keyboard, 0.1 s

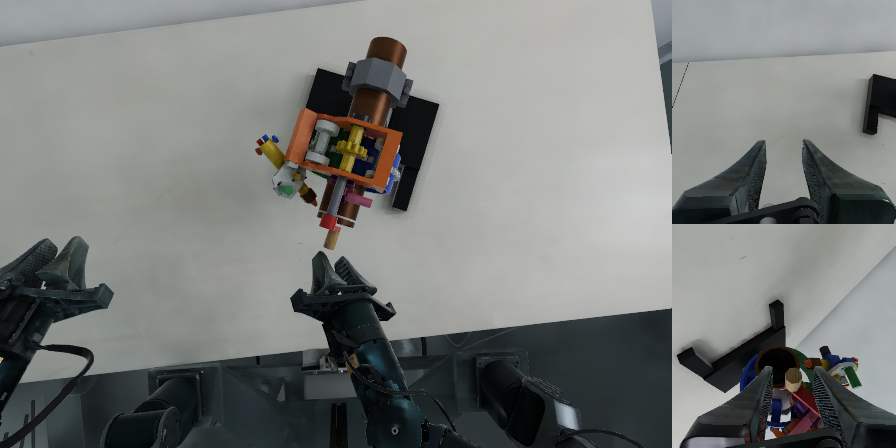R -13 485 -48, -33 63 70, -73 -64 23, 37. L -333 404 -22, -7 67 74, 100 1 9, 34. Camera 696, -1 100 2, 100 1 0

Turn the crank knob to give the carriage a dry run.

R> f1 w2 x1
